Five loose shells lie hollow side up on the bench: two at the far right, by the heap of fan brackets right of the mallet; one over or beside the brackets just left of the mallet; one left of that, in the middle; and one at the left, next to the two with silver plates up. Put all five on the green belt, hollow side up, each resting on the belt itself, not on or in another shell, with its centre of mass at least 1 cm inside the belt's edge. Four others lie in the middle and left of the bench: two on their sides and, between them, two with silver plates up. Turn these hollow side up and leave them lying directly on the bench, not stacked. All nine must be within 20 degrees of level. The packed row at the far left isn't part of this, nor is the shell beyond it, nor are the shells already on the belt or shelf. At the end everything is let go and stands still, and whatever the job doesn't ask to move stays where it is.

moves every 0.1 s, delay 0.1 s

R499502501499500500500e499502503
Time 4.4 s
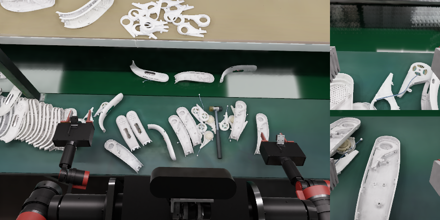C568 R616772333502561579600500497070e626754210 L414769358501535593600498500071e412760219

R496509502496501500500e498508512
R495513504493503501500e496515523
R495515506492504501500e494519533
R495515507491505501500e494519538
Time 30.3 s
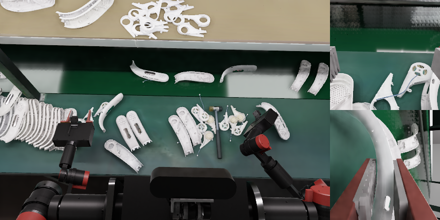C568 R624785365556545570539412525012e635763269 L414769358501535594600498500071e412760219

R500510499
R500506500
R500503500500500500526
R500501500500500500526
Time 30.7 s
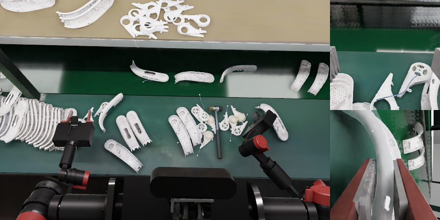C568 R624789365556545570539412525014e635763268 L414769358501535594600498500071e412760219

R500500500500500500519
R500501500500500500507
hold
hold
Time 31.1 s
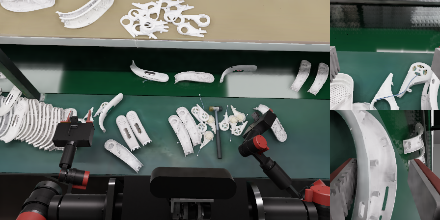C568 R624789365556545570539411525036e635763268 L414769358501535594600498500071e412760219

hold
R489488485
R477476470
R483465480500500500534
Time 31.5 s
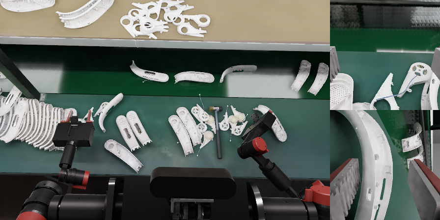C568 R621786361556544570540411524036e633764268 L414769358501535594600498500071e412760219

R495457494500500500534
R485453498501500501525
R471454496500500501513
R478474498
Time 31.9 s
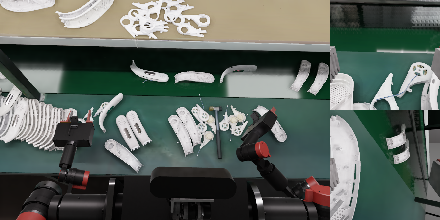C568 R614768357557545569539411525070e628765272 L414769358501535594600498500071e412760219

R494493500
hold
hold
hold
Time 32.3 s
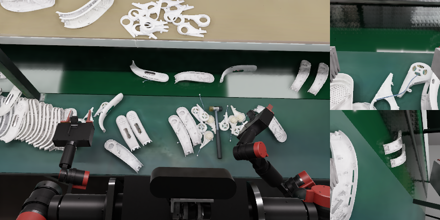C568 R610764357555545570539412525070e622765277 L414769358501535594600498500071e412760219

hold
R494504499500500502500e496501500
R478514497498500509500e487502502
R456526492495501519500e475502504
R435534485491501527500e464502504
R418535476488501531500e457501503
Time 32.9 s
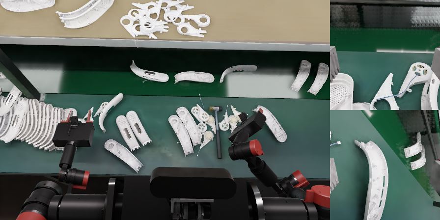C568 R597772354546558567556423529070e615765277 L414769358501535594600498500071e412760219

R407530467486502532500e452499502
R401522458483503532500e449496501
R404511452482503530500e451493499
R413501449482502526500e455491498
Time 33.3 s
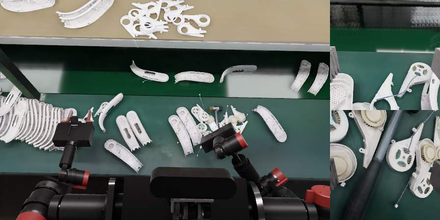C568 R563783342518583553583459536070e598765278 L414769358501535594600498500071e412760219

R428495452483501520500e462491497
R446492461486501515500e470492497
R468493476492501509500e482494498
R488497491497500503500e493498500
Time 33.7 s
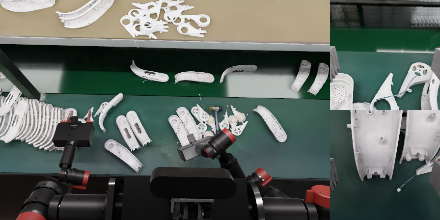C568 R530782323489595530592498538070e582761277 L414769358501535594600498500071e412760219

R498499498
hold
hold
hold
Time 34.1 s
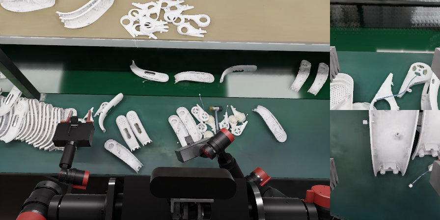C568 R529782321488595528592500538070e581761277 L414769358501535594600498500071e412760219

R500506500500500500494
R501512500500500500494
R501514499
R501509499
R501510499
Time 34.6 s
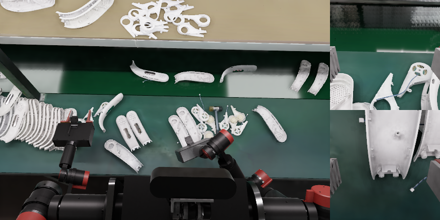C568 R529785322488595529592500538066e582762276 L414769358501535594600498500071e412760219

R500513500
R500514500
R500514500
R501515499
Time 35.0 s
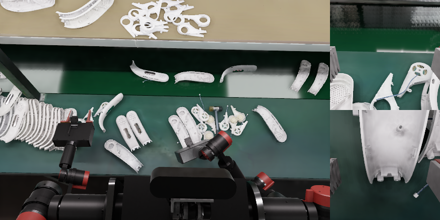C568 R529789322488595529592500538066e584764273 L414769358501535594600498500071e412760219

R501515499
R500510500
R500504500500500500460
R500501500500500500460
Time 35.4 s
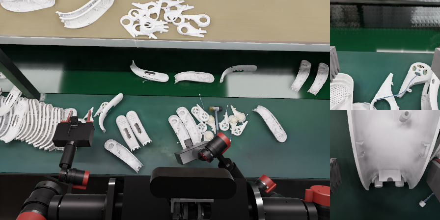C568 R529795322488595529592500538061e587765271 L414769358501535594600498500071e412760219

R500500500500500500460
R500500500500500500460
R500500500500500500460
R500500500500500500460
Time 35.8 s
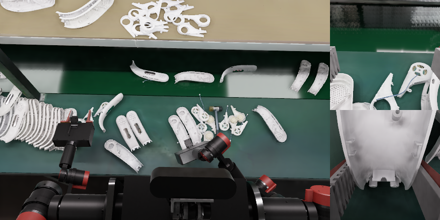C568 R529795322488595529592500538041e587765271 L414769358501535594600498500071e412760219

R500500500500500500460
R493496500
R487492500
R491474499
R497458500
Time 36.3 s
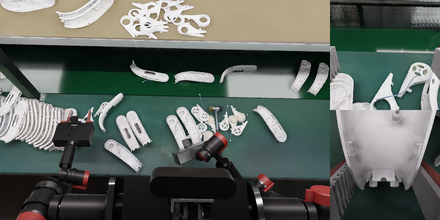C568 R526793321488595528593500538041e584763273 L414769358501535594600498500071e412760219

R509453511
R521454521
R515474515
R503493504
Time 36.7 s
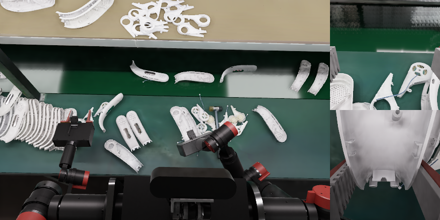C568 R531775326488595529593500537041e579758283 L414769358501535594600498500071e412760219

hold
hold
R501499504500501500490e500499501
R504498515501504501490e500498504
R509496529502508502490e500497506
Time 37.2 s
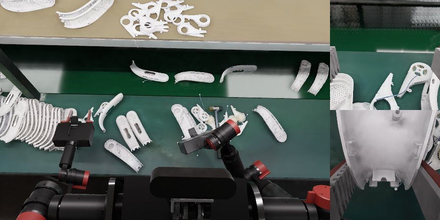C568 R532774327488595529593501536041e578757284 L414769358501535594600498500071e412760219

R516493543503512502490e499495510
R523491554504516502490e499492513
R532491563504519503490e500491515
R542491568504520503490e500489517
